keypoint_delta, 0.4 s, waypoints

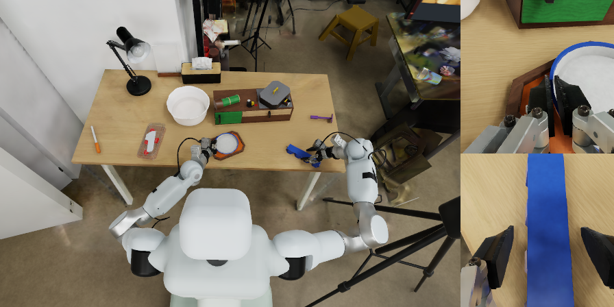R 401 1214 693, -55 76 35, 55 1 84, 63. L -60 1217 772, 31 45 83, 94 -24 -22, 5. Camera 1243, 1 87 50, 100 -2 0

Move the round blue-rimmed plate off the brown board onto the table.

R497506502504502504499501496 L483485498493501503502499501
